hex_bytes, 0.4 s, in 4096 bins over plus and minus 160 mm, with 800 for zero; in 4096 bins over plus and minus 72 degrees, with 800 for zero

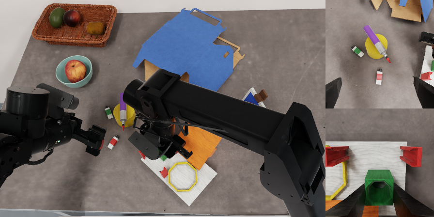R -34 639 245, -6 99 -13, -71 5 70, 30. L -205 520 264, 29 77 57, 89 0 -45, 88. Camera 710, -5 87 50, 100 5 0

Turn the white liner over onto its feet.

7C078479C7E07DB9C8CBC800800800800800800000
